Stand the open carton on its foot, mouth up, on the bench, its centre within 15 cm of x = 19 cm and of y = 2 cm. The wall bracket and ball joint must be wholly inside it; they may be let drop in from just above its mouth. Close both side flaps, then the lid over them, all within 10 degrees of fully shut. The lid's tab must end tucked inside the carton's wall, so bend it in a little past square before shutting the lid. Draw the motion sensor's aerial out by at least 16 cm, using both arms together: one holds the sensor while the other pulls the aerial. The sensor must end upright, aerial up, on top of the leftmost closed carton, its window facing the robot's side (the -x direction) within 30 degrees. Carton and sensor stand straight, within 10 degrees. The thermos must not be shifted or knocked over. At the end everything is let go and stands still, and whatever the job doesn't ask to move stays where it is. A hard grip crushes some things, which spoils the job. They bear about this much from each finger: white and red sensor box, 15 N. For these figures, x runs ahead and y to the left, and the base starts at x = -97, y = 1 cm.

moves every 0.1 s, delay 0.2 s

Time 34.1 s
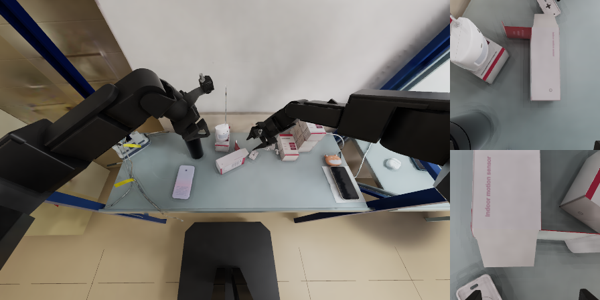C559 R531633337448584486446481582051e593542303 L484582322546586524545500411073e393559276

R511507506498479485500 L496500500
R510506505499482487500 L497500501
R505502504500490493500
R499500503500497497500 Le496490502
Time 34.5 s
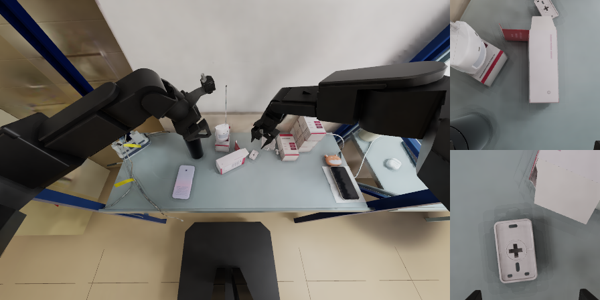C559 R538636339475592470420498560051e579537310 L484582321546585523545500411073e392555278

R495498501 Le497491502
R495498501
R494498500
R494498500
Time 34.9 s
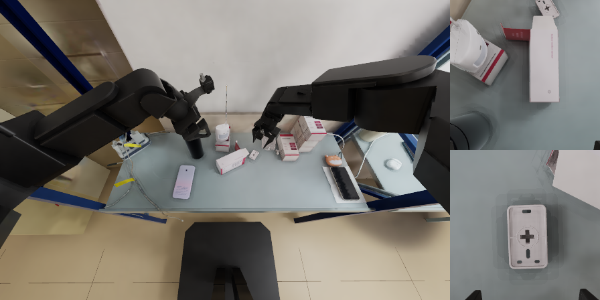C559 R539636340478593470419500559051e575536311 L484582322547585524545500411073e391554278

R494498501
R496499501
hold
hold
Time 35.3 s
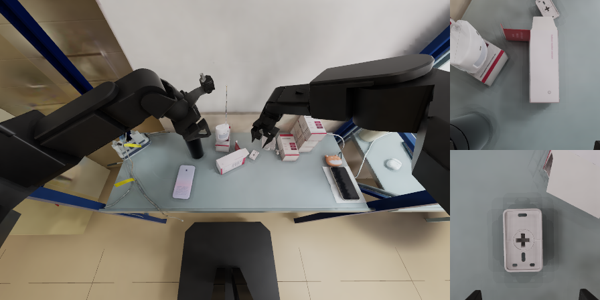C559 R537636340478593470418500558051e575536311 L484582322547585524545500411073e391553278

hold
R500506495508500501500
R500512490515500501500
R494520473514499506500
R495534466514499505500
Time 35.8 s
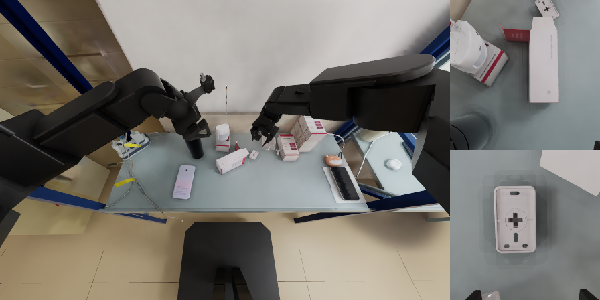C559 R538637343481597484418493557051e578538310 L484582322547585524545500411073e391553278

R491539464504499504500
R489533473496499503500
R495520492
R497513500
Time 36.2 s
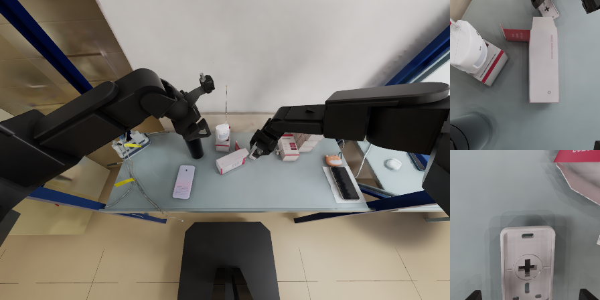C559 R536649334477597495418483555051e586544305 L485582322547585524545500411073e391553278

R499509497
R500510495
R500510493
R499509492
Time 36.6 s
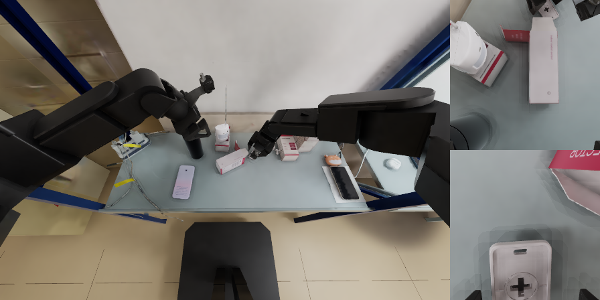C559 R535650336477597497419482555051e584547305 L484582322547585524545500411073e391553278

R500508492499499500495
R500507492499499500495
R500507491499499500490
R500507491499500500490
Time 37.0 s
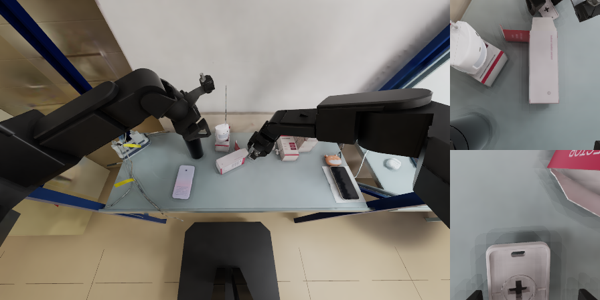C559 R535651337476597497419482555046e584547305 L484582322547585524545500411073e391553278

R500506493499500500490
R500502496499500500490
R500499500500500500490
R500499501500500500490
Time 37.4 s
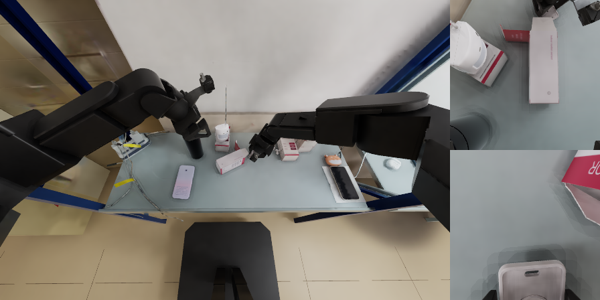C559 R535653334477597496418483555031e584548305 L484582322547585524545500411073e391553278

R500499501500500500490
R500499501500500500495
R500499501500500500495
R500499501500500500495
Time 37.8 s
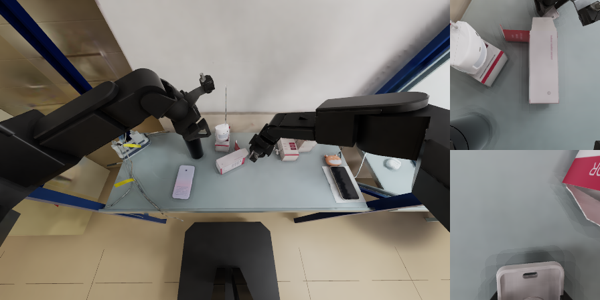C559 R535653334477597496418483555028e584548305 L484582322547585524545500411073e391553278

R500499501500500500505
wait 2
R502485501
R504470501
R503457501
R505451504501502504500
